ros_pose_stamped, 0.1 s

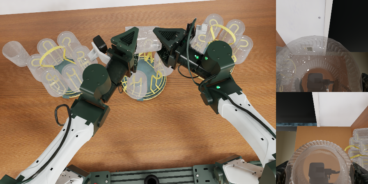R 377 -34 335, 64 77 -1, -1 0 -100, 68. L 371 28 340, 83 -56 2, -1 1 100, 92. Camera 15 32 903, 34 0 -94, -6 -100 -2
right_pose: {position: {x: 0.3771, y: -0.0337, z: 0.3349}, orientation: {x: -0.668, y: 0.241, z: -0.237, w: 0.663}}
right_gripper: {position: 0.0680}
left_pose: {position: {x: 0.3706, y: 0.0281, z: 0.3404}, orientation: {x: 0.618, y: 0.331, z: 0.334, w: 0.630}}
left_gripper: {position: 0.0924}

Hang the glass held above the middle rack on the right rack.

right_pose: {position: {x: 0.3727, y: -0.0553, z: 0.3387}, orientation: {x: -0.668, y: 0.234, z: -0.241, w: 0.664}}
right_gripper: {position: 0.0273}
left_pose: {position: {x: 0.3653, y: 0.0525, z: 0.3364}, orientation: {x: 0.624, y: 0.329, z: 0.333, w: 0.626}}
left_gripper: {position: 0.0929}
